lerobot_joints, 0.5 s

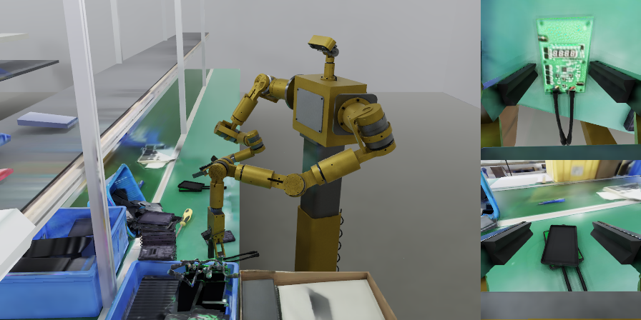R joints -67 66 21 -116 -36 126 95, 435 -442 94, 74 -52 -43, -58 -82 -2, 89. L joints 28 94 -58 -37 -24 94 -38, 551 261 1, 5 0 -100, 1 -100 0, 81. Camera 944 1611 934, -33 -88 -34, -94 35 0
{"right_j1.pos": -67.0, "right_j2.pos": 66.1, "right_j3.pos": 20.6, "right_j4.pos": -116.1, "right_j5.pos": -36.2, "right_j6.pos": 125.8, "right_j7.pos": 95.3, "right_grip.pos": 98, "left_j1.pos": 27.6, "left_j2.pos": 94.3, "left_j3.pos": -57.8, "left_j4.pos": -37.0, "left_j5.pos": -23.6, "left_j6.pos": 94.0, "left_j7.pos": -38.4, "left_grip.pos": 89}

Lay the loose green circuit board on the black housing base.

{"right_j1.pos": -67.4, "right_j2.pos": 66.2, "right_j3.pos": 20.3, "right_j4.pos": -115.7, "right_j5.pos": -36.6, "right_j6.pos": 125.4, "right_j7.pos": 95.7, "right_grip.pos": 100, "left_j1.pos": 27.4, "left_j2.pos": 94.5, "left_j3.pos": -57.6, "left_j4.pos": -36.2, "left_j5.pos": -23.7, "left_j6.pos": 93.3, "left_j7.pos": -38.0, "left_grip.pos": 90}
